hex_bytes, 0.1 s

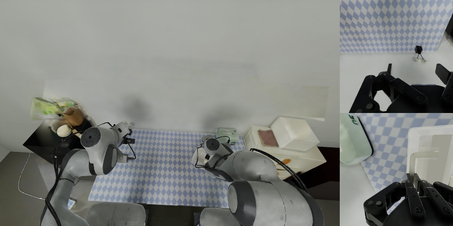R 325 962 484, 24 91 33, -47 40 -79, 11. L -251 707 422, 3 88 48, -100 0 8, 88. Camera 1104, 2 74 68, 100 -2 0

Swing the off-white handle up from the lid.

7F27EC7EE86680980AFF9800800800800800800000
